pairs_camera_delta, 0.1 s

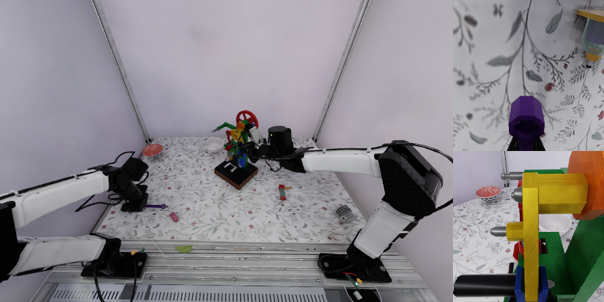R 72 -16 706, -69 -16 71, 68 -47 56, 18. L -345 228 675, -2 62 78, 1 -78 62, 10. Camera 666, -2 -77 -64

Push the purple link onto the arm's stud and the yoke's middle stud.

R: position x=+0 y=+0 z=+0 grip=-3 | L: position x=+35 y=-44 z=+6 rotation rx=+9.6 ry=+5.9 rz=-2.2 grip=-10
